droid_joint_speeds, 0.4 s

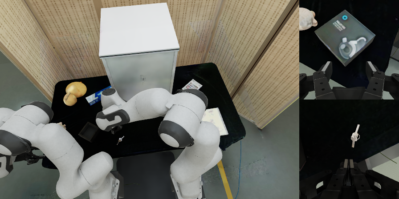R joints 23 8 28 -134 16 136 25, 277 166 150, -24 12 -96, -51 -86 2, 1. L joints 31 28 43 -125 -45 110 120, 216 641 79, 27 -49 -83, -88 -48 0, 56. Camera -158 -39 1191, 52 -4 -85, -11 -99 -2

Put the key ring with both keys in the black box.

[0.13, 0.10, -0.01, -0.15, -0.33, 0.36, 0.40, 0.56, 0.00, 0.00, 0.00, 0.00, 0.00, 0.00, 0.00, 0.34]
